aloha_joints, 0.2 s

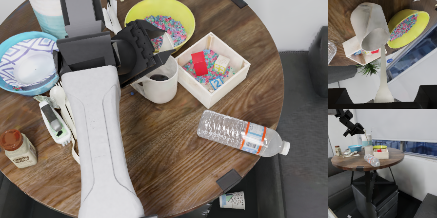R joints 8 133 136 -58 34 -109, 575 -49 236, 55 -49 -68, 83 39 39, 33. Camera 147 -11 761, 48 -4 -87, -7 -100 0
[0.143, 2.321, 2.378, -1.018, 0.601, -1.895, 0.44]

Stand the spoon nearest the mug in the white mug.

[0.144, 2.302, 2.345, -0.998, 0.623, -1.900, 0.00]
